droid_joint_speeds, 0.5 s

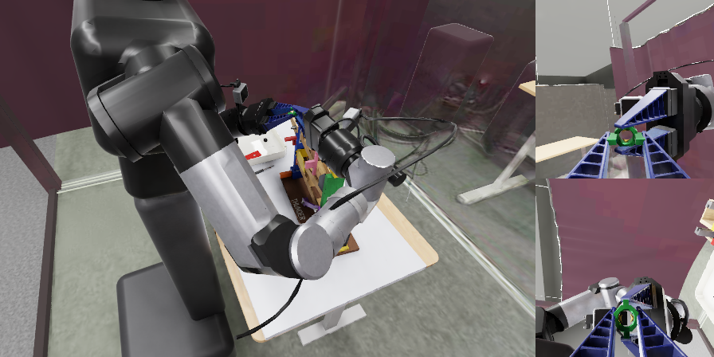R joints -26 -43 26 -92 -135 67 -102, 309 -2 360, -3 100 0, 18 1 -98, 21. L joints -16 43 -69 -101 -135 59 -58, 301 3 357, 58 -64 50, -68 -72 -13, 31. Camera -19 -605 821, 26 64 -72, 92 -38 0

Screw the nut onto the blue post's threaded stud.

[0.00, 0.00, 0.00, 0.00, 0.00, 0.00, 0.00, 0.66, 0.00, 0.00, 0.00, 0.00, 0.00, 0.00, 0.00, 1.00]
